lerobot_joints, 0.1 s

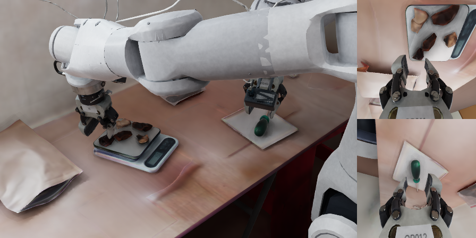R joints -19 -68 -5 -92 -25 -41 78, 364 -25 58, -2 5 -100, 91 42 0, 47. L joints 21 -61 -1 -36 33 -57 -41, 560 316 61, 9 -19 -98, -92 -40 0, 43. Camera -253 815 732, 61 -56 -56, -67 -74 0
{"right_j1.pos": -19.4, "right_j2.pos": -67.8, "right_j3.pos": -4.8, "right_j4.pos": -91.6, "right_j5.pos": -25.0, "right_j6.pos": -41.2, "right_j7.pos": 78.4, "right_grip.pos": 37, "left_j1.pos": 20.6, "left_j2.pos": -60.7, "left_j3.pos": -1.3, "left_j4.pos": -36.2, "left_j5.pos": 33.2, "left_j6.pos": -57.1, "left_j7.pos": -40.8, "left_grip.pos": 34}

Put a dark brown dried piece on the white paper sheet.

{"right_j1.pos": -19.4, "right_j2.pos": -67.9, "right_j3.pos": -4.8, "right_j4.pos": -91.6, "right_j5.pos": -25.0, "right_j6.pos": -41.2, "right_j7.pos": 78.4, "right_grip.pos": 37, "left_j1.pos": 21.2, "left_j2.pos": -60.7, "left_j3.pos": -1.1, "left_j4.pos": -36.5, "left_j5.pos": 34.4, "left_j6.pos": -57.1, "left_j7.pos": -39.4, "left_grip.pos": 33}
